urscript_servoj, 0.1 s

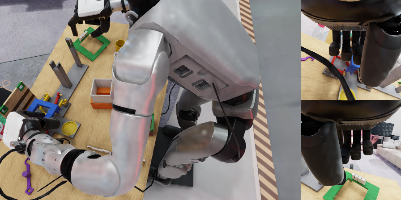R joints -50 -105 65 -24 -4 25 -57, 291 -209 282, 30 14 -94, 89 32 34, 47, tips 6 83 206, -10 181 199, -14 79 131, -32 79 122, -51 87 115. L joints -42 59 -10 5 2 -5 -7, 307 137 265, -16 -80 -58, -98 21 -3, 17, tips -57 -98 195, -70 -161 185, -50 -79 119, -66 -78 108, -83 -83 96. Camera -54 359 879, 8 -48 -87, -99 -17 0
servoj([-0.8770, -1.8290, 1.1288, -0.4128, -0.0647, 0.4431, -0.9917]) # right
rq_move(141) # right
set_thumb([0.006, 0.083, 0.206]) # right
set_index([-0.010, 0.181, 0.199]) # right
set_middle([-0.014, 0.079, 0.131]) # right
set_ring([-0.032, 0.079, 0.122]) # right
set_little([-0.051, 0.087, 0.115]) # right
servoj([-0.7341, 1.0240, -0.1789, 0.0868, 0.0421, -0.0954, -0.1266]) # left
rq_move(213) # left
set_thumb([-0.057, -0.098, 0.195]) # left
set_index([-0.070, -0.161, 0.185]) # left
set_middle([-0.050, -0.079, 0.119]) # left
set_ring([-0.066, -0.078, 0.108]) # left
set_little([-0.083, -0.083, 0.096]) # left

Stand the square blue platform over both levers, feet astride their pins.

rq_move(128) # right
set_index([-0.010, 0.180, 0.199]) # right
servoj([-0.7901, 0.9971, -0.1931, 0.1739, 0.0564, -0.1671, -0.1214]) # left
rq_move(255) # left
set_thumb([-0.057, -0.097, 0.195]) # left
